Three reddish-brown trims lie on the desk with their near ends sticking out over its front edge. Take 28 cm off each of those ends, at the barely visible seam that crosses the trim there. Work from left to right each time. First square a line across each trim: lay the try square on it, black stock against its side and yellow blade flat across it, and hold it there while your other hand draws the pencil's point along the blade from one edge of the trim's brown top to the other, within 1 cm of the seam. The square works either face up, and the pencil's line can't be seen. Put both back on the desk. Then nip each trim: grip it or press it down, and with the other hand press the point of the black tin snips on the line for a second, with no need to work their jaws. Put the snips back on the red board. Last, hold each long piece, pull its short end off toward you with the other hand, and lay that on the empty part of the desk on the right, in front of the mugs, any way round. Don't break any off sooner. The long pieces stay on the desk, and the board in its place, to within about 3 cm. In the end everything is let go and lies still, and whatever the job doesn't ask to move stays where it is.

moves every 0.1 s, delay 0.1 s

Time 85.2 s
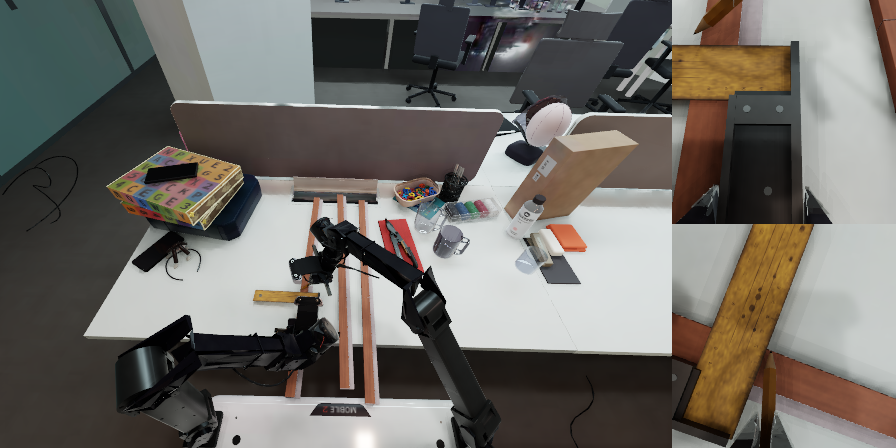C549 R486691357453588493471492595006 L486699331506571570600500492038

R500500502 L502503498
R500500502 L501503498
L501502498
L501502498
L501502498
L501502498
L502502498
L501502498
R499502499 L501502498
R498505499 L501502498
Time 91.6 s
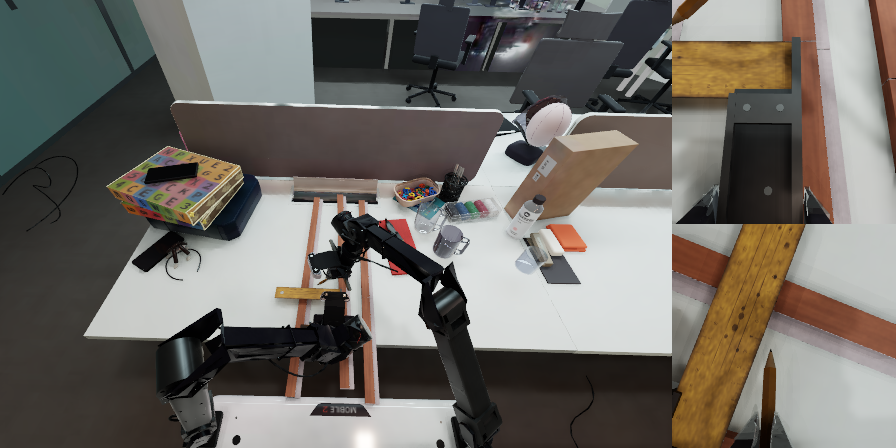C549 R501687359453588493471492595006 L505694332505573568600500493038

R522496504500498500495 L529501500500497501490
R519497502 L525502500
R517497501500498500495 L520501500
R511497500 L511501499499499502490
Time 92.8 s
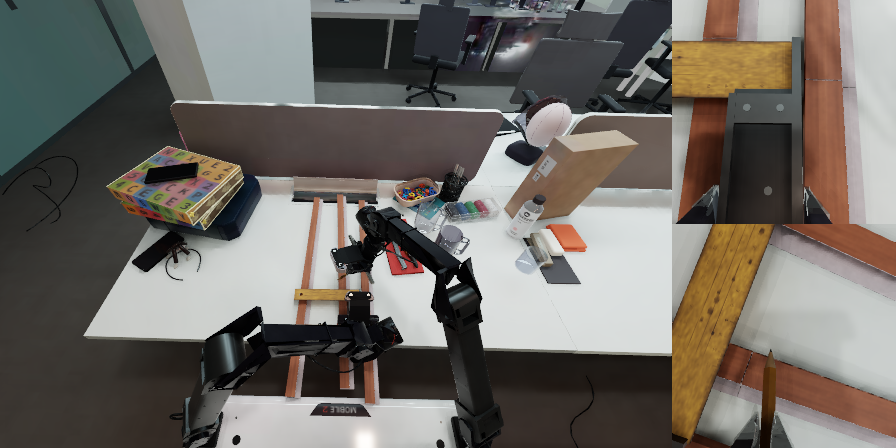C549 R515687364453588491467492594006 L518695332502574568600501496038

R506497498
R503497498
R502497499
R502498499
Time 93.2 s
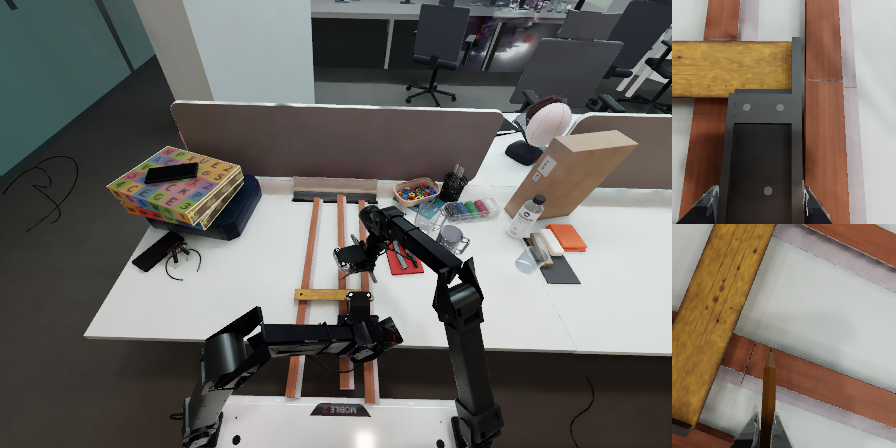C549 R516687364453588491466492594006 L518695332501574568600501496038

R502498498
R502499498
R502499499
R501499499
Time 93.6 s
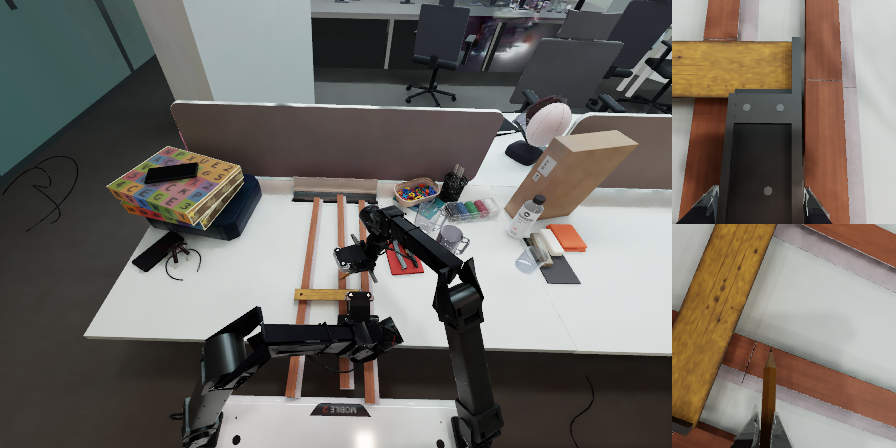C549 R517687363453588490466492594006 L518695332502574568600501496038

hold
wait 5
R499502499 L499503506
R499505499 L499506511499499500490
R498506500 L499506512
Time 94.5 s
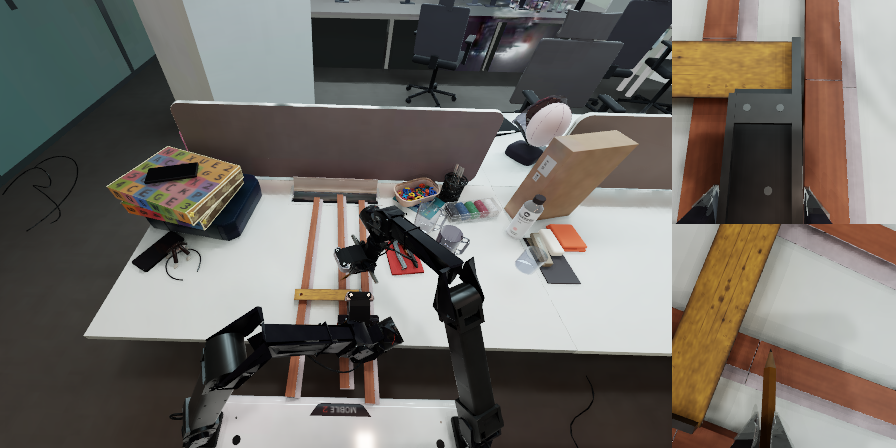C549 R517687363453588490466493594006 L518696333501574568600502497038

R499504501 L500504509
R498505501 L501505503
R498506501 L502506499
R498506501 L501506499
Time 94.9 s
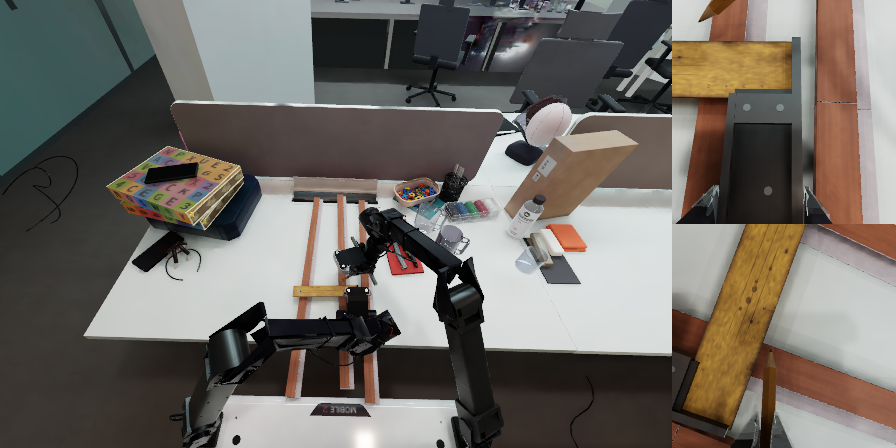C549 R517689363453588490466493594006 L517697336500573568600502499038

R498507500 L501507498
R498508500 L501508498
R498507501 L501508498
R499504502 L500507498
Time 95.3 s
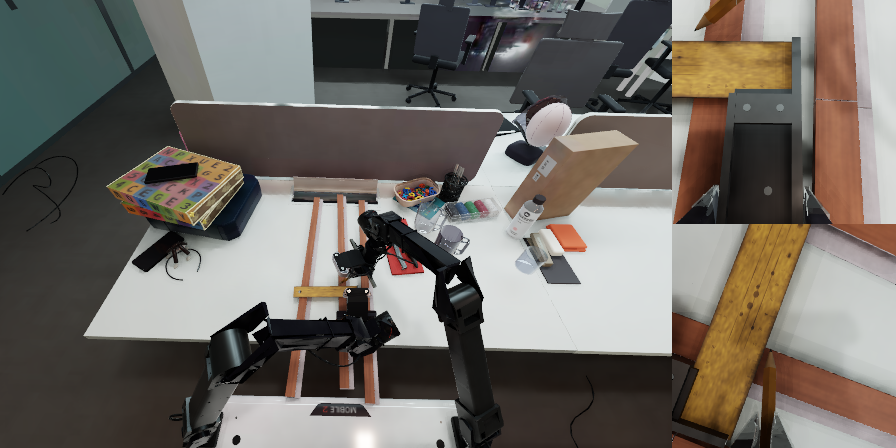C549 R516691362453588490466493594006 L517698336500573568600501498038

R499502501 L501504498
R500502501 L501503499
R500502501 L501503499
R500502501 L501503498
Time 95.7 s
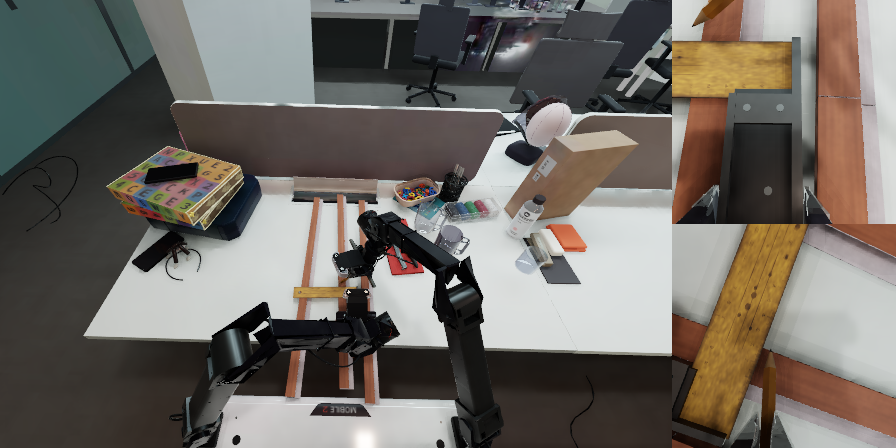C549 R516691362453588490466492594006 L517699336500573568600502498038

L501503498
hold
hold
hold
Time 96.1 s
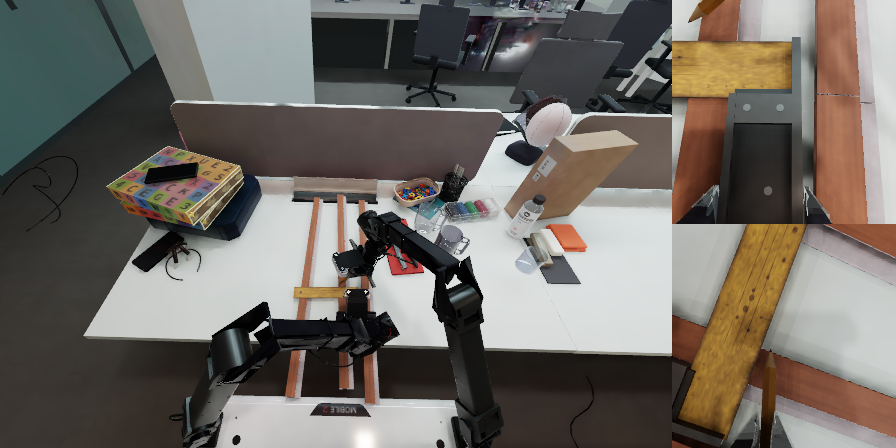C549 R516691362453588490466492594006 L517699336501573568600501498038

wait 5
R500505498 L500501499
R499509496
R499506496
R499501499
R503500500
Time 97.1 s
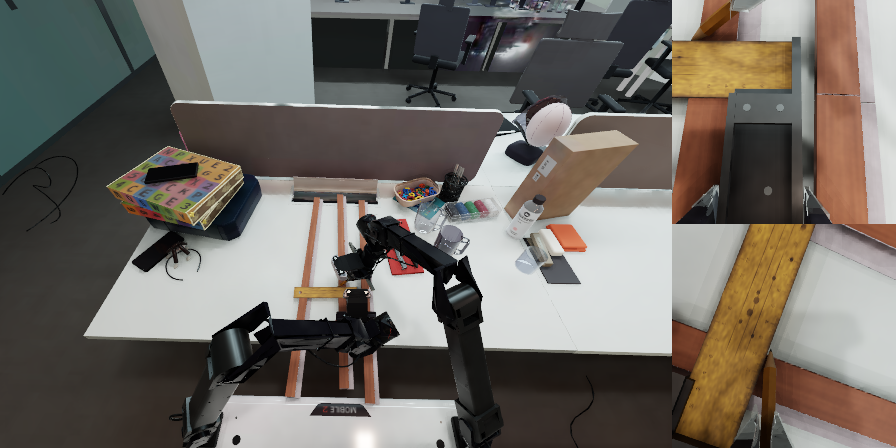C549 R515694361452587490466493594006 L517699336501573568600502498038

R504499500
R508499500
R511499500
R513500500
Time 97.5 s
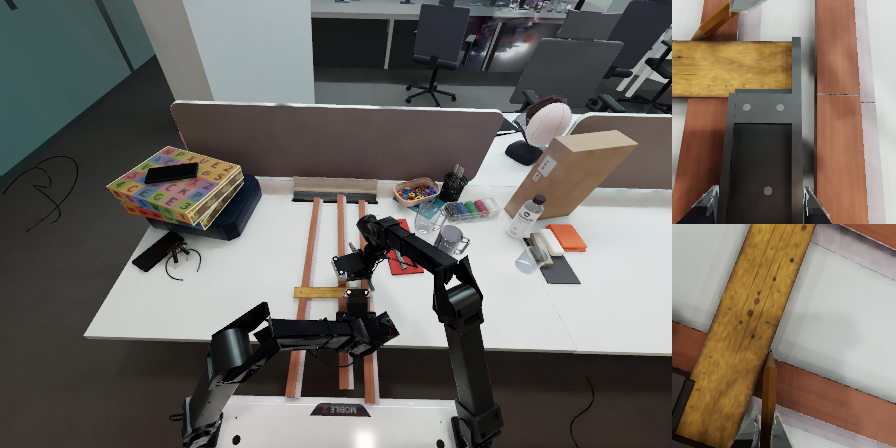C549 R515694361452587490466492594006 L517699336501574568600501497038

R514500500
R515501500
R515501500501499497495
R515500500501499497495
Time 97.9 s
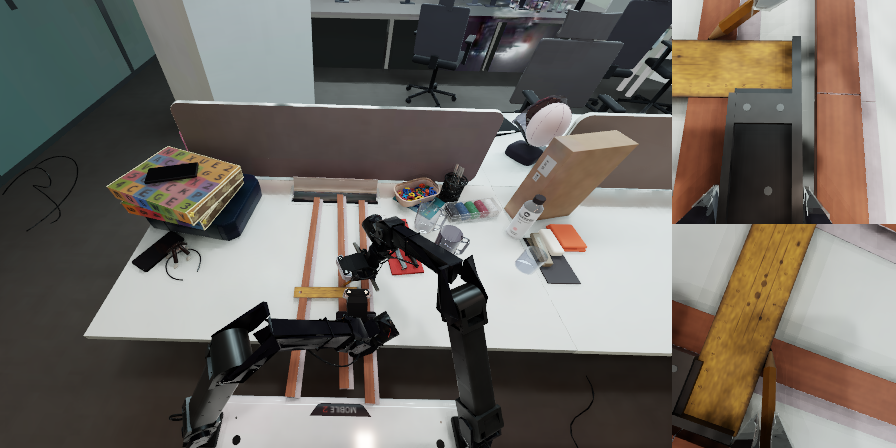C549 R518694361451587490467492594006 L517699336501574567600501497038

R515500500
R515501499
R514501499
R511500500
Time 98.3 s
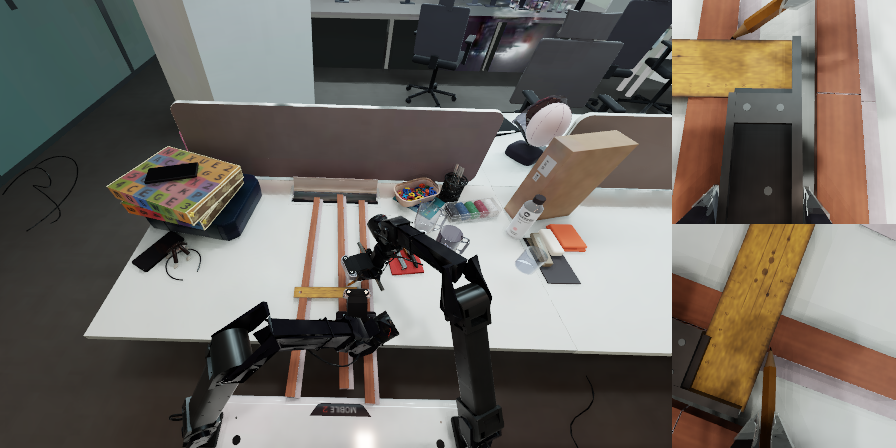C549 R522694361451587490466492594006 L517699336501574567600501497038

R507500500
R504485501 L500489500
R502470502 L502478499
R501475502 L501480500
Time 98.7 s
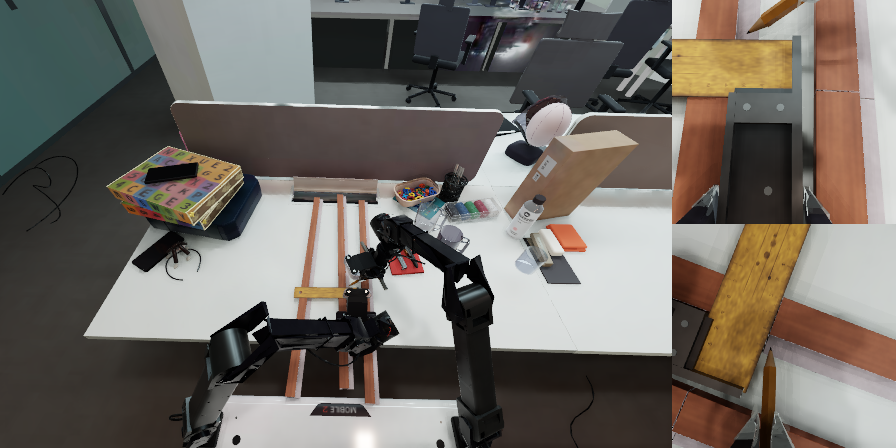C549 R524692362453588490467493594006 L517699335502576565600501496038

R502487499 L500484505504498500490
R502497498 L497488509506497501490
R502497499 L497488510507497501490
R501497500 L498488511508497500490
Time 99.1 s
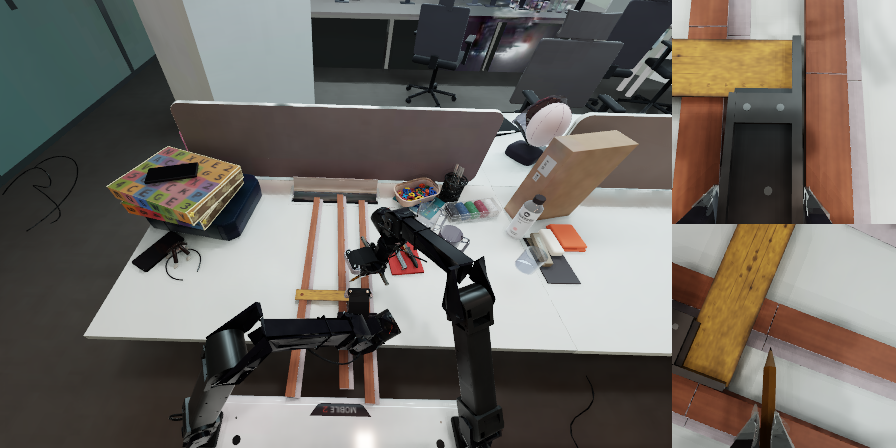C549 R524688362453588490466493594006 L518697333503579561600501495038

R501497500 L498488511508497500490
R501497500 L497488511508497501490
R501498500 L497490509506497501490
L498494505504498501490
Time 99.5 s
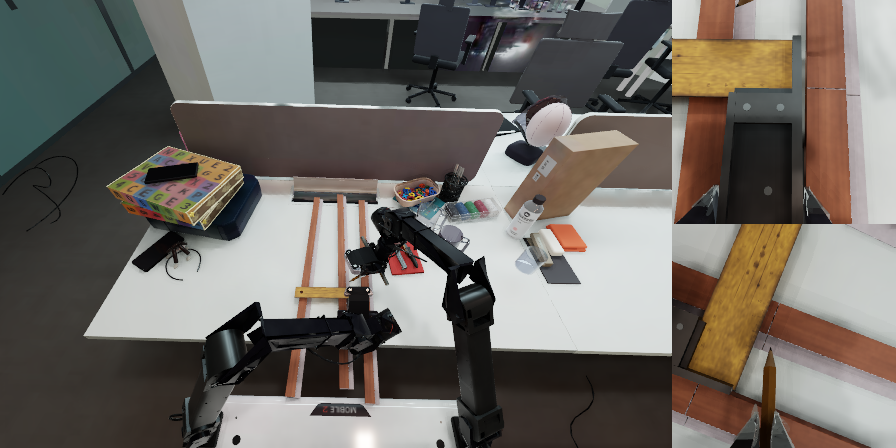C549 R524688362453588490466493594006 L518695335502576565600501496038

L498497502
hold
hold
hold
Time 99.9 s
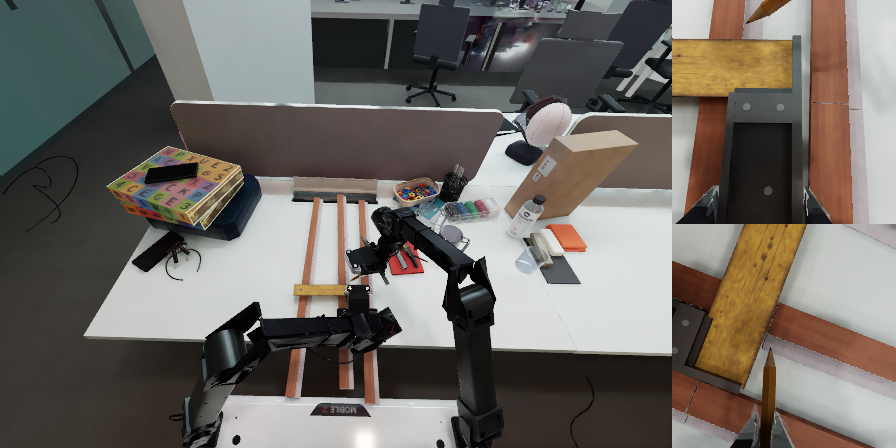C549 R524687362453588490466492594006 L517694336500575566600501498038

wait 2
R502500500 L513500491500501500490
R503500499 L525501482500502500490
R504500499 L530504477
R508501495 L526507477499502501490
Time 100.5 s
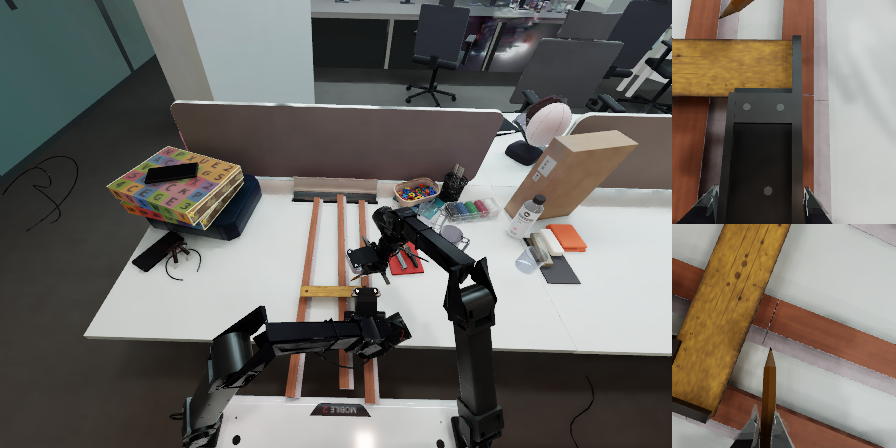C549 R525687362453588490466492594006 L524693332503574567600500496038

R511502492500501500495 L521506482
R511501492 L518505486500501501490
R509500495501502501495 L514505487
R506501496 L509505491
